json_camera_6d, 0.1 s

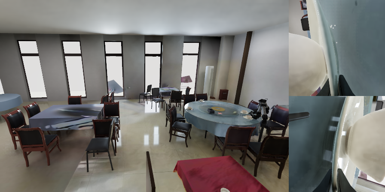R 2625 441 3370, -59 23 78, -32 -95 4, 6. L 2422 502 3021, -94 32 9, 34 91 23, 7. Camera 1235, 0 -97 -25
{"right": {"position": [2.625, 0.441, 3.370], "rotation": [-0.743, 0.225, -0.630, -0.318, -0.947, 0.036], "gripper": 0.006}, "left": {"position": [2.422, 0.502, 3.021], "rotation": [0.006, -0.249, 0.969, 0.337, 0.913, 0.232], "gripper": 0.007}}

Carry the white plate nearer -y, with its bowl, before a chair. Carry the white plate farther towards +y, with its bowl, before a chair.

{"right": {"position": [2.622, 0.414, 3.365], "rotation": [-0.773, 0.170, -0.611, -0.227, -0.974, 0.016], "gripper": 0.000}, "left": {"position": [2.422, 0.502, 3.021], "rotation": [0.006, -0.249, 0.969, 0.337, 0.913, 0.232], "gripper": 0.000}}
